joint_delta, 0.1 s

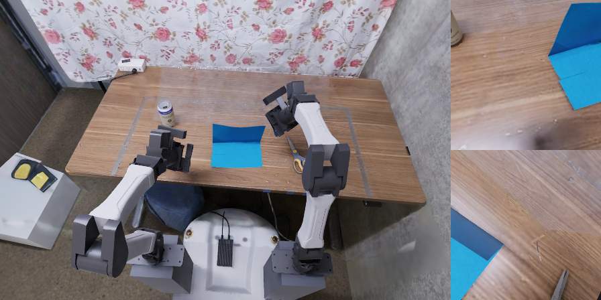R joints 5 115 104 -51 -13 -33, 464 -194 127, 44 26 -86, 63 -77 9, 48. L joints -8 66 45 -23 5 4, 303 195 117, 69 -19 -70, -25 -97 2, 74. Camera -189 -11 918, 57 4 -82, 6 -100 -1

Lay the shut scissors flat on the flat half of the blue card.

R472480445532519571501 L497467509527503498499
